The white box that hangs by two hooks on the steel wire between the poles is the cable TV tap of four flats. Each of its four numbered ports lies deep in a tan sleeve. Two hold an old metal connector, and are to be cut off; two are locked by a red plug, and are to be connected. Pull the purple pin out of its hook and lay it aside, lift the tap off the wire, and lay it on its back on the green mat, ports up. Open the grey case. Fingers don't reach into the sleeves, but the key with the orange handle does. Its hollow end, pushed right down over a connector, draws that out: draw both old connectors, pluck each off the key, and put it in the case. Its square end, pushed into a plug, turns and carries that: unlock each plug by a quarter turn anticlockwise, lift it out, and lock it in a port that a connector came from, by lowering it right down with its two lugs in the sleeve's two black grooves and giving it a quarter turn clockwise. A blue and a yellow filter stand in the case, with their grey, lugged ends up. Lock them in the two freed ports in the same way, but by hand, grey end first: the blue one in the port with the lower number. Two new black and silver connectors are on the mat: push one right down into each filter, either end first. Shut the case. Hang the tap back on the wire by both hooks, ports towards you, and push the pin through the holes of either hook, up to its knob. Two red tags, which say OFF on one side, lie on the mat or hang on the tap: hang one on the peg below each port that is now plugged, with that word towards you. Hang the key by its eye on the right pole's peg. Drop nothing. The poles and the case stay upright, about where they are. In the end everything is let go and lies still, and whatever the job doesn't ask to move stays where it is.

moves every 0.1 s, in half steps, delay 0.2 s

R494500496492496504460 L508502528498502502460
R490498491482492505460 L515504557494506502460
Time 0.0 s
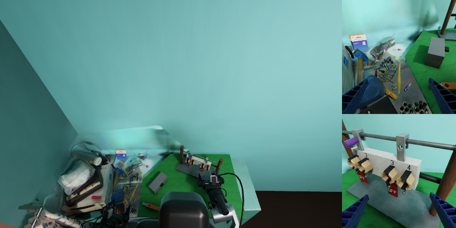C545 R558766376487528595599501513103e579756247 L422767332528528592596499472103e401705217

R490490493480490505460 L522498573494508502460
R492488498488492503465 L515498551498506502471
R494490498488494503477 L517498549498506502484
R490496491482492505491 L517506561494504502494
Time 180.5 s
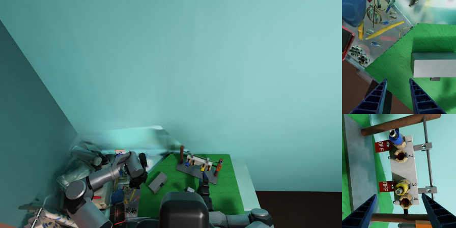C545 R547764371495524597521405525077e608730292 L450762352497600502565500576039e397687316

R501494488474496529500
R498492494476498529500
R502496498475500527500
R500496502477504527500
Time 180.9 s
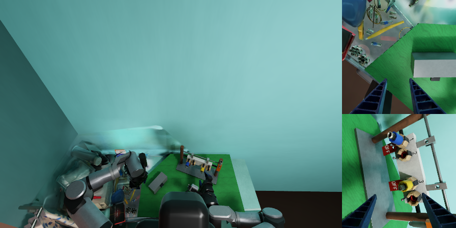C545 R549764369488540591537417541077e614720291 L450762352497600502565500576039e397687316

R504500500479506527500
R502504494478508529500
R507508488477512527500
R503510484479514527500
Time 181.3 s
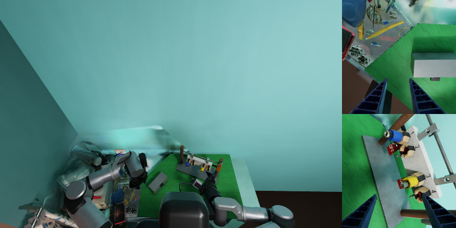C545 R550765368482554582556437554077e619709290 L450762352497600502565500576039e397687316

R503512482483516527500
R503522478483520527500e505508482
R503528476483522527500e503516484
R503530478487524525500
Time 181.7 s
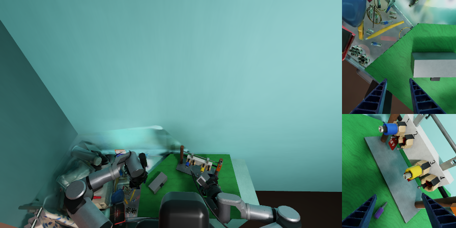C545 R551767366481561577571455553077e620705288 L450762352497600502565500576039e397687316

R505534480489526523500
R507538482491530524500
R509540484493530522500
R509546484495530520500
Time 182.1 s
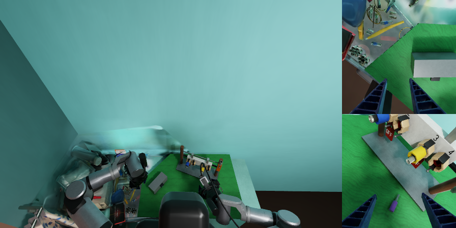C545 R552773362483564575587474542077e620710285 L450762352497600502565500576039e397687316

R509548486499532520500
R507546484501530518500
R507544482499526514500
R505538486499520510500
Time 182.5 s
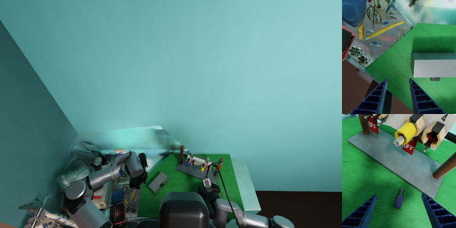C545 R554780360491562578597488520077e618721281 L450762352497600502565500576040e397687316

R503522490500510506500
R501520490500508504500
R502518494502510506500e487528479
R501524490500510506500
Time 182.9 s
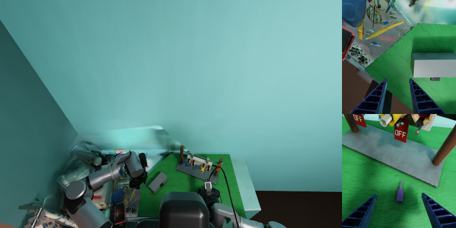C545 R556785359498560580600494507077e614729277 L450762352497600502565500576040e397687316

R502520494502510506500
R500518492502510506500
R501520490500510504500
R500516492500508504500
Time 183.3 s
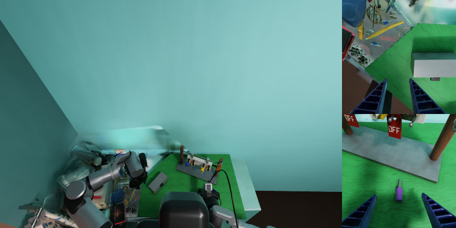C545 R556789358501559581600498500077e612733274 L450762352497600502565500576040e397687316

R498510494
R498508496
R496506498
R498504496
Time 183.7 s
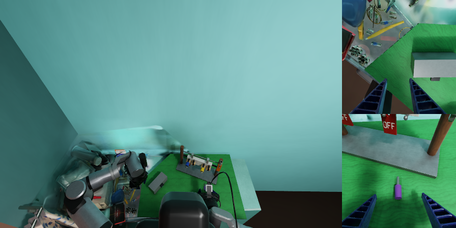C545 R557790357504558581600499496077e610735272 L450762352497600502565500576040e397687316

R496504496
R496504496
R496502498
hold
hold
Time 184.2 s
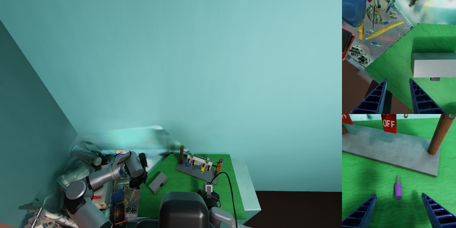C545 R556791357504559581600500496077e610735272 L450762352497600502565500576040e397687316

R498500500500500500460
R500500500500500500460
R500500500500500500472
R502500500500500500491
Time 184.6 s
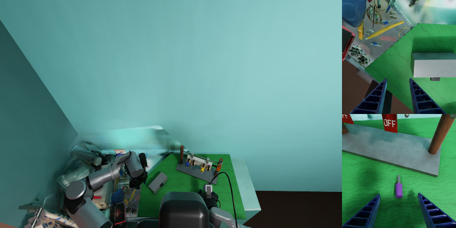C545 R556791357503559581600500496045e610736272 L450762352497600502565500576040e397687316

hold
hold
hold
hold
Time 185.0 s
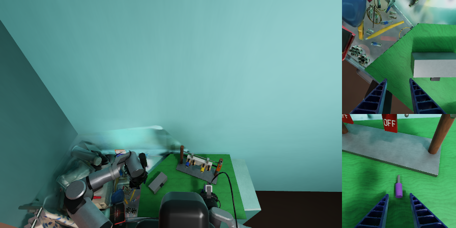C545 R556791357503559581600500496037e610736272 L450762352497600502565500576040e397687316

R500508506498500500500
R499516510494500500500
R499514514
R499506510
R500508506
R500510508
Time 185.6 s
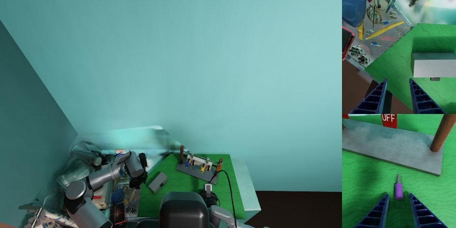C545 R556794358503561579600500496037e610736274 L450762352497600502565500576040e397687316

R499512510
R499512510498500500500
R500508506
R500502504
